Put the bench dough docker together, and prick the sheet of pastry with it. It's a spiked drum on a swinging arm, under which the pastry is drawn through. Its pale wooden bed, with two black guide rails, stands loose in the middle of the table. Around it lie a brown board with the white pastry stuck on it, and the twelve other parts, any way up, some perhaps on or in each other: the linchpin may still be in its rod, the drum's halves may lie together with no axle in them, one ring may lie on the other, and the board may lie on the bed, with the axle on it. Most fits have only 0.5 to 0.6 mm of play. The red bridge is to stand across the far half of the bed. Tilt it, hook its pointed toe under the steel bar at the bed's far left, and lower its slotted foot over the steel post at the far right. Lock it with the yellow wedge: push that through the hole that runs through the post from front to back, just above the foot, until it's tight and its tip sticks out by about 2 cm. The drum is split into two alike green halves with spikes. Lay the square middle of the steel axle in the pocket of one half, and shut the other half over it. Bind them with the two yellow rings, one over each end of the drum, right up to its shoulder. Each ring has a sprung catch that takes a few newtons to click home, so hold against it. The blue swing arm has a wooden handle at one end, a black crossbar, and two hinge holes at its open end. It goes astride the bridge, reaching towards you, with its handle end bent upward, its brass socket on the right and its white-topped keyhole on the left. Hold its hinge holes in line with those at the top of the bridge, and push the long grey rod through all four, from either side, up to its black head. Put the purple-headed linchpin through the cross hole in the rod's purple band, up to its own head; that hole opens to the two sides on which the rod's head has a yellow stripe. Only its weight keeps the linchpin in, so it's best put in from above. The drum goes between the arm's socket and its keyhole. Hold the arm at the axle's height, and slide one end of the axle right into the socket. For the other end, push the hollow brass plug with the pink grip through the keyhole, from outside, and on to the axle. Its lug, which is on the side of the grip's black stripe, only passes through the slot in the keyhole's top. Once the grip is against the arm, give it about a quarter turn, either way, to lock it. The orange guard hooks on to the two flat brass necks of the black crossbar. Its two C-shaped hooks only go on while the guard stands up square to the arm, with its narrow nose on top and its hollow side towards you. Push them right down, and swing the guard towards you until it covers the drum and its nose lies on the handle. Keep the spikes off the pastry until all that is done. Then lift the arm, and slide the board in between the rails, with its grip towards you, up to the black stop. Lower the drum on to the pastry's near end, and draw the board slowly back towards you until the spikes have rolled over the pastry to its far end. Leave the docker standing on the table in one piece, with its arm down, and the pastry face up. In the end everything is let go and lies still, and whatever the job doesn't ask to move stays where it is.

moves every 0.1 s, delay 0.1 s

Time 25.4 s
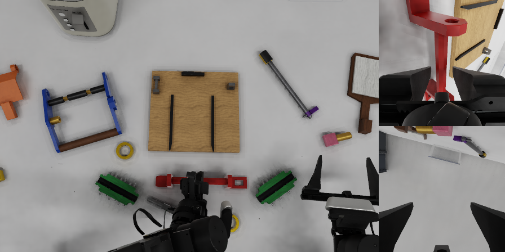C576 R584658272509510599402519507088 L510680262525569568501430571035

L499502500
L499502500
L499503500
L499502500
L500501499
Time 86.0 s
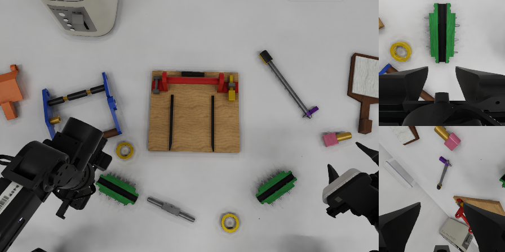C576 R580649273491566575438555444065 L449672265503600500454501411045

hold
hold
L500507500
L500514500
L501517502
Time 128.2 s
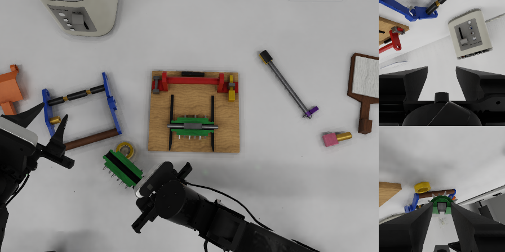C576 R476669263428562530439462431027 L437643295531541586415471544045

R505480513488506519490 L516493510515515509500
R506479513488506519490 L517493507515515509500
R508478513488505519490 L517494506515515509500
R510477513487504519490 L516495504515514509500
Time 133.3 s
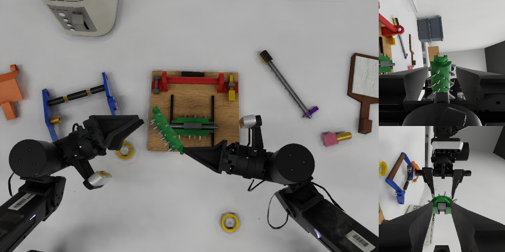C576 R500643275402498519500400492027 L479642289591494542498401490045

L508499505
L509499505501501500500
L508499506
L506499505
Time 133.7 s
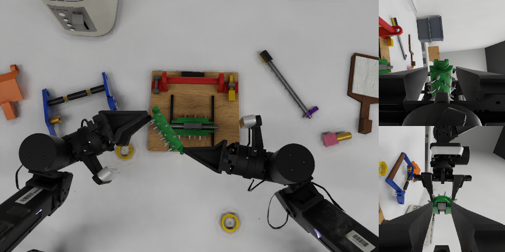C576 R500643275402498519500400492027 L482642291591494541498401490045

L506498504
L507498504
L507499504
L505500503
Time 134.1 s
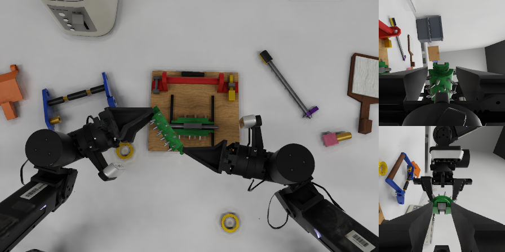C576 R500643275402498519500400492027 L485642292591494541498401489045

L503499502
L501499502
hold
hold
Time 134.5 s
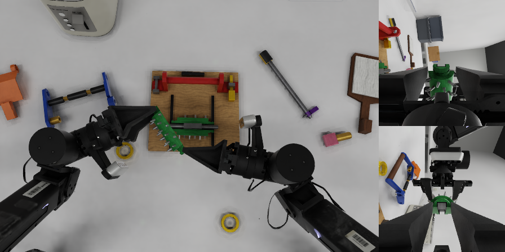C576 R500643275402498519500400492027 L486642293591494541498401490045

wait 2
L500499500500501500460
L500499500500501500460
L500500500500500500469
L500500500500500500473
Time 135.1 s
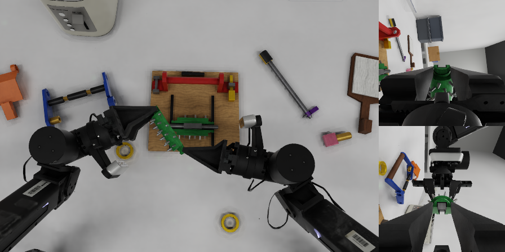C576 R500642275402498519500400492027 L486642293591494541498401490027

L500500499500500500473
L500500499500501500473
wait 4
R500501500499500499520
R500500500499500500520
R501500500500500500515
hold
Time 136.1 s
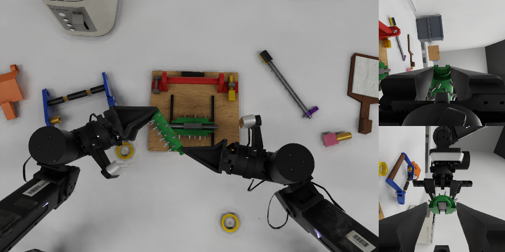C576 R500643275402499519500400493045 L486642293591494540498401490027

hold
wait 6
R505501499
R510500498
R520500497
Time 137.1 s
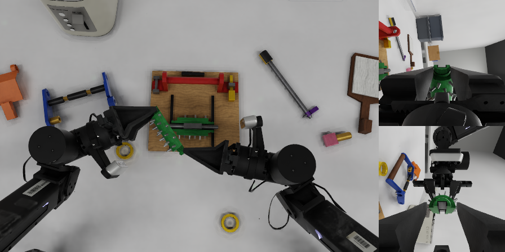C576 R501643274402498519500400492046 L486642293591494540498401490027

R528500496499500499500
R530501504498505498500 L500500501
R528501511497509496500
R528503520495514494500 L503501508494498500490
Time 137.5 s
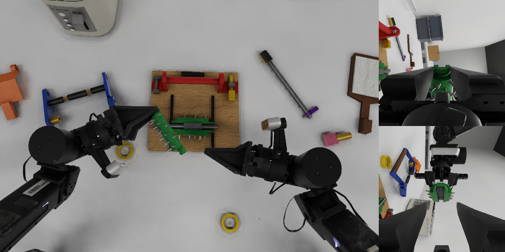C576 R511641275403499523499400492046 L486642293591494540498401489027

R529503525494517493500 L506501514489497500490
R518503518496512495500 L504502512490497500490
R520504516496513495500 L506504514487497501490
R527503518495516494500 L509504518483496502490
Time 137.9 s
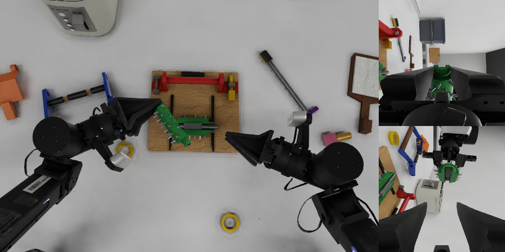C576 R521642281408507540492400498046 L488641297590498543498400499027

R535503520494519492500 L510505520479494502490
R537505517493519491500 L510507519477493503490
R539507511493519490500 L509509516477493503490
R540508508492519490500 L508512513478493504490
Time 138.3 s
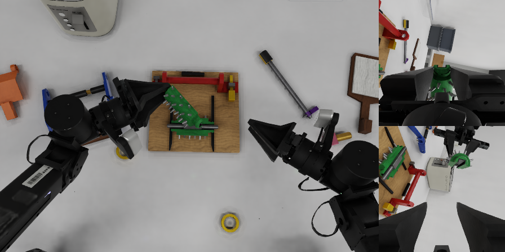C576 R534642287421518558483402506046 L492641304587511548500403523027

R525507504494512493500 L505510507486496503490
R525507501494511493500 L505514505486496503490
R533506498494514492500 L506518506483495504490
R526504499496511494500 L505514504487496503490
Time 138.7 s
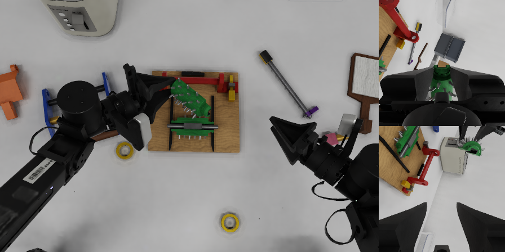C576 R545644288434529570476405517046 L495644307583525550502410543027

R525507495494511493500 L504515503487495504490
R532507492493513491500 L505517503484494505490
R527505494494511493500 L504514502488496504490
R526508490493511493500 L502516500487496505490
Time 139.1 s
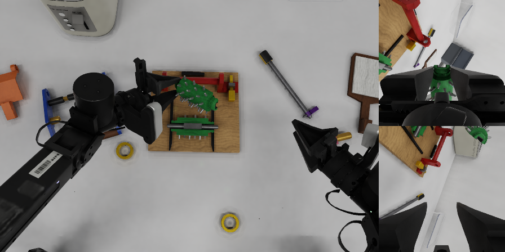C576 R556645285449539576471408527046 L497649308578538550503418558027

R530508485492512492500 L503517499485495506490
R526506487493511493500 L503514498488496505490
R524508484492510493500 L502516497488495506490
R528509479492511491500 L502516496486494508490
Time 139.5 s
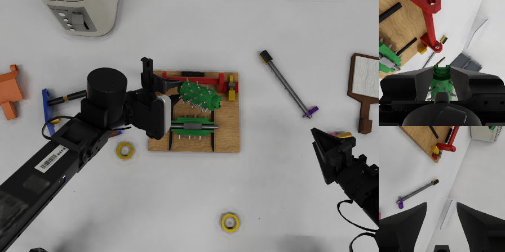C576 R565647280462549579468413538046 L498654308572551547505429570027

R523507482493510493500 L502513496489495506490
R517506485494507494500 L499515493487495507490
R515505486495506495500 L498517492485494509490
R510503490496505497500 L498518488483493512490
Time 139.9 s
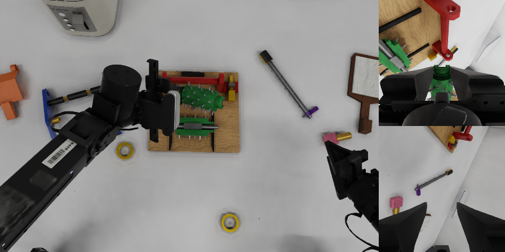C576 R572648274475557578465419547046 L498659307563565543505441581027

R505502495498503498500 L496519485483492513490
R503500499 L493518482484492514490
R502500499 L491516481485492514490
L489513480485493515490
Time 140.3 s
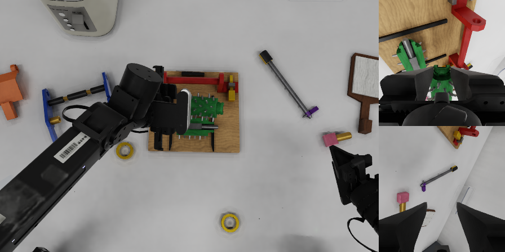C576 R573649272478559578465421550046 L497665302546582534504459591027

L488511479486493516490
L491508485491496511490
L492508486493497509490
L492507489493497508490
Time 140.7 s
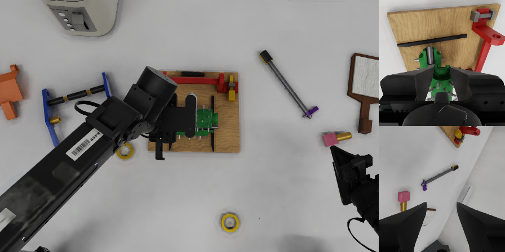C576 R574649272479559578465421550046 L494668296529592525503473596027

L494506490494498507490
L497508493496499504490
L499509496
L500509498
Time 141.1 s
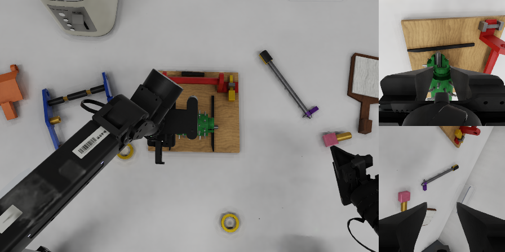C576 R574649272479559578465421551046 L492670293521595521501478598027

L501509499
L501506500
L501506500
L501508500
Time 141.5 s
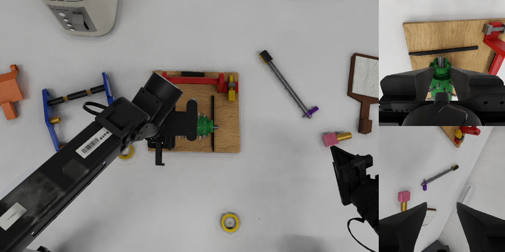C576 R574649272479559578465421551046 L492672293521596521501479598027

L501506500
L501503500
hold
hold
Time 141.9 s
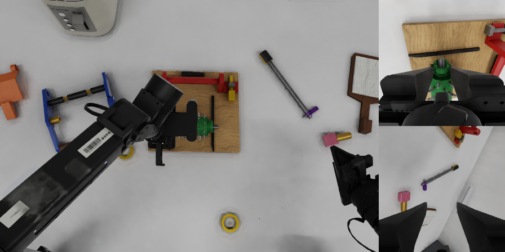C576 R574649272479559578465421551046 L492674293521596521502479598027

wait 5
L501501499
L501503499
L500504499
L500503500
L501503500
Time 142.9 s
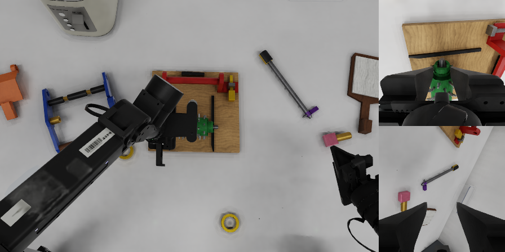C576 R574649272479559578465421551046 L492675293521596520502479598027

L501503500500500499490
L500502500
L500501502
L500500502
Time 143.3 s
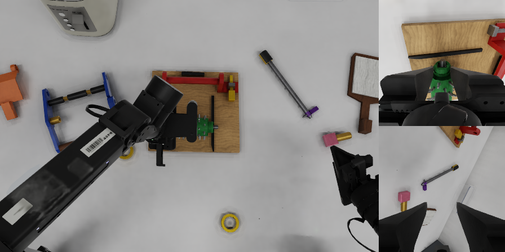C576 R574649272479559578465421551046 L492676293522595520502479598027

L500500503
L500500504
L500500504
L501500503499500500490
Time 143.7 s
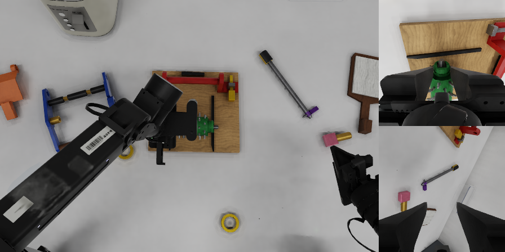C576 R574649272479559578465421551046 L492676294522595520502479598027

L501501501498500500490
L502501500497500500490
L503501500497500500490
L503501499496500500490
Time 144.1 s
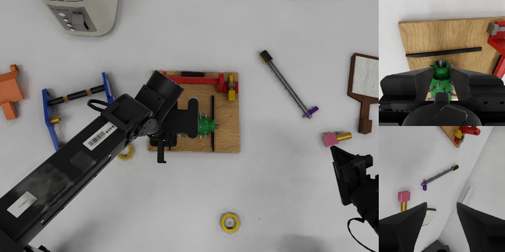C576 R574649272479559578465421551046 L493676294523596517502482598027

L503501499496500500490
L502501499495500500490
L501501498494500501490
L500501497494500502490
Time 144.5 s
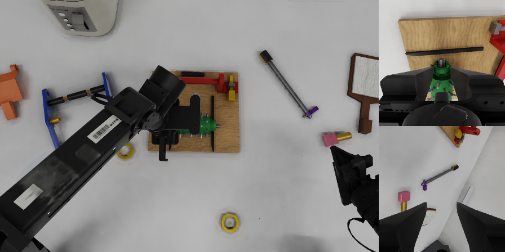C576 R574649272479559578465421551046 L494676294522597512502487599027

L499501497494500502490
L499501497494500502490
L499501496494500502490
L498501496495501502490
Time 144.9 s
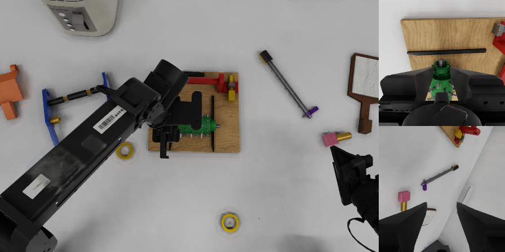C576 R574649272479559578465421551046 L494676294520598506502493600027

L498501496495501502490
L498502496495500502490
L497502496495500502490
L497501496496500501490
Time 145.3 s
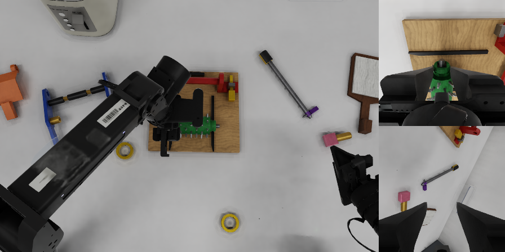C576 R574649272479559578465421551046 L494676294518598502503497600027

L497502497496500502490
L497502497497500502490
L497501496
L497501496
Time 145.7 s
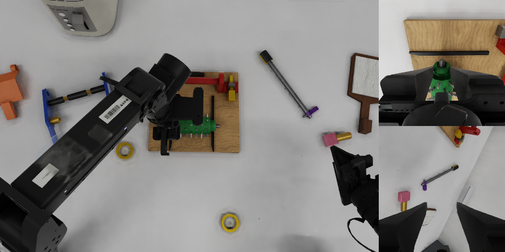C576 R574649272479559578465421551046 L494677294517598500503500600027

L497501497
L498501497
L498501497
L499501498
L499501498
L499501498
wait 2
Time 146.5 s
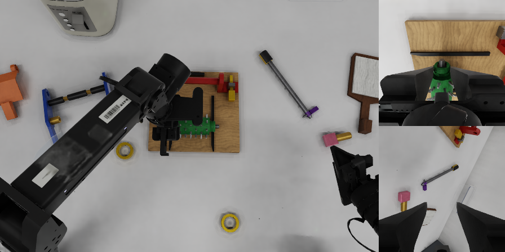C576 R574649272479559578465421551046 L493677294517599499503500600027

L499501499499500500517
L499501499499500500517
L500501499500500500514
L503498504
L503497505
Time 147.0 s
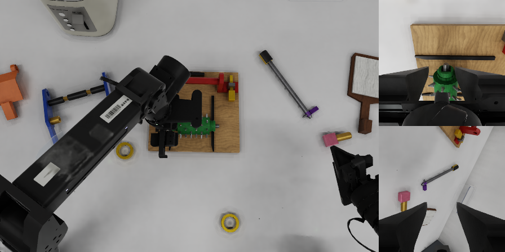C576 R574649272479559578465421551046 L492678292515599496503503600043

L502497504
L502498502
L501498502
hold
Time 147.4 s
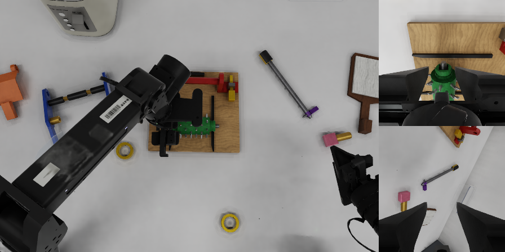C576 R574649272479559578465421551046 L493677293516599498503502600043

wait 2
L500500500500500495500
L501501500500500490500
L502502501500500484500
L503502502500501482500
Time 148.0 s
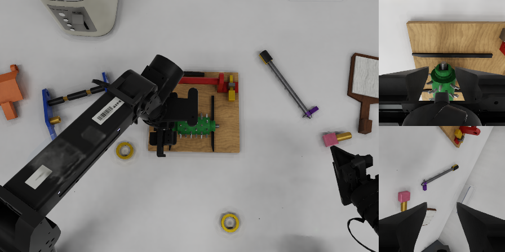C576 R574649272479559578465421551046 L492677293524597498502501600043

L504501502500501480500
L505501502500501480500
L505500502501500480500
L505499502501500480500
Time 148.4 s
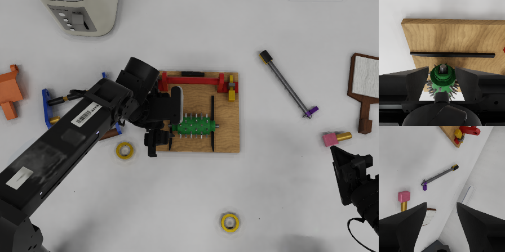C576 R574649272479559578465421551046 L492678294547588497502502600043

L505499502501501480500
L504499502501501480500
L504499501501501482500
L504498501501500484500
